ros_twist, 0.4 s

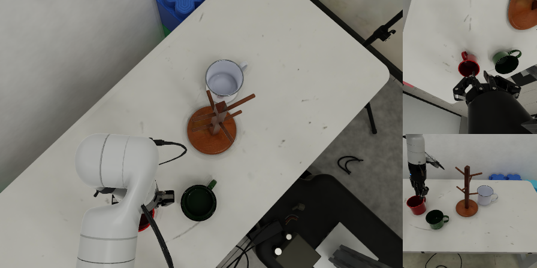R 442 215 147, -18 16 -97, -42 -90 -8, 36. Camera 433 70 914, 13 -7 -99, -47 -88 0

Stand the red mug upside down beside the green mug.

twist: {linear: {x: 0.126, y: 0.083, z: 0.012}, angular: {x: -0.16, y: -0.01, z: 0.69}}
gripper: {position: 0.037}
